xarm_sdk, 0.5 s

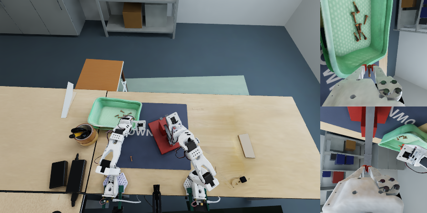R 203 -52 200, 73 43 -53, -52 85 -2, 0. L 288 139 109, 76 -14 -63, 63 -4 77, 9. Camera -103 -3 871, 52 -1 -85, 2 -100 2
right.set_servo_cartesian([203.3, -51.9, 199.8, -177.4, 58.2, -146.4])
right.set_gripper_position(0)
left.set_servo_cartesian([288.1, 138.7, 108.6, 129.4, 3.4, 82.2])
left.set_gripper_position(69)

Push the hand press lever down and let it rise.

right.set_servo_cartesian([203.5, -52.1, 199.6, -177.4, 58.0, -146.5])
left.set_servo_cartesian([324.2, 184.7, 97.7, 132.2, 1.4, 89.3])
left.set_gripper_position(0)
